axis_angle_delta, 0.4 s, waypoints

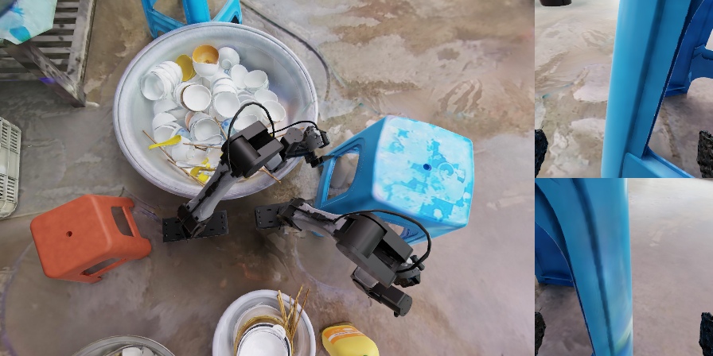R -184 -517 305, 41 -88 -24, -90 -43 9, 94. L 233 -346 273, 12 -97 -22, -99 -12 -1, 94. Camera -105 -18 1129, 27 -10 -96, -14 -99 6

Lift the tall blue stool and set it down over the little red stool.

right position: 1.5 -0.5 -0.4; rotation: -0.50 -0.20 0.84 3.2
left position: -0.2 -2.1 1.6; rotation: -0.74 -0.61 -0.29 6.3
